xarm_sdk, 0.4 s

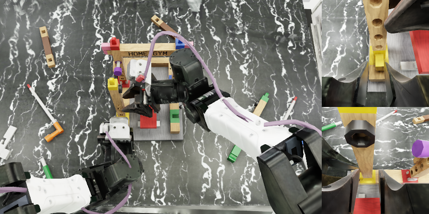R 314 61 134, -4 96 -28, 100 4 -1, 31. L 274 80 56, 97 6 -24, 5 -100 -3, 23. Camera 61 -27 803, 34 0 -94, 4 -100 2
right.set_servo_cartesian([314.4, 61.5, 133.7, -178.8, -73.8, 91.0])
right.set_gripper_position(289)
left.set_servo_cartesian([274.2, 80.3, 56.0, -173.7, -76.2, -3.0])
left.set_gripper_position(215)

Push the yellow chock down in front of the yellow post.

right.set_servo_cartesian([293.2, 15.2, 156.1, -173.3, -74.0, 85.0])
right.set_gripper_position(280)
left.set_servo_cartesian([275.4, 77.4, 58.9, -179.4, -76.6, 2.4])
left.set_gripper_position(218)
